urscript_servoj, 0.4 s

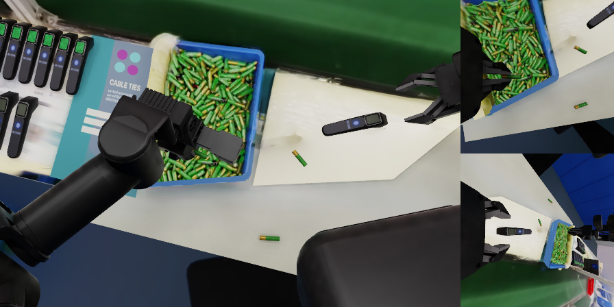R joints -3 -53 12 -90 -9 -1 79, 377 -296 126, 0 72 -70, 100 0 0, 61. L joints -44 50 -72 -111 -25 23 -78, 371 165 88, -5 -9 -99, -83 56 -1, 10. Camera 152 117 941, 22 -4 -97, -18 -98 0
servoj([-0.0520, -0.9226, 0.2160, -1.5651, -0.1562, -0.0174, 1.3848]) # right
rq_move(108) # right
servoj([-0.7678, 0.8665, -1.2581, -1.9415, -0.4400, 0.4053, -1.3659]) # left
rq_move(231) # left

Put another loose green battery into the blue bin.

rq_move(107) # right
servoj([-0.7735, 0.8285, -1.2716, -1.8057, -0.4320, 0.3170, -1.3214]) # left
rq_move(183) # left
